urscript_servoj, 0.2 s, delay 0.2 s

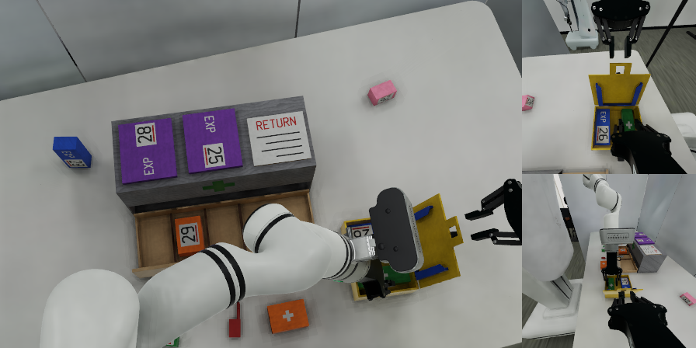R joints 22 71 -105 -42 -62 -94 64, 288 -291 158, 5 75 -66, 100 -7 0, 21. L joints -81 -121 151 46 83 39 -139, 271 -175 47, -5 -50 -86, -100 9 0, 32. Camera 164 37 900, 33 -7 -94, -22 -98 0
servoj([0.3759, 1.2392, -1.8242, -0.7268, -1.0843, -1.6369, 1.1139]) # right
rq_move(169) # right
servoj([-1.4060, -2.1049, 2.6349, 0.7998, 1.4534, 0.6893, -2.4314]) # left
rq_move(124) # left

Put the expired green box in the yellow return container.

rq_move(167) # right
servoj([-1.4404, -2.1246, 2.5766, 0.6855, 1.4026, 0.7429, -2.3262]) # left
rq_move(204) # left
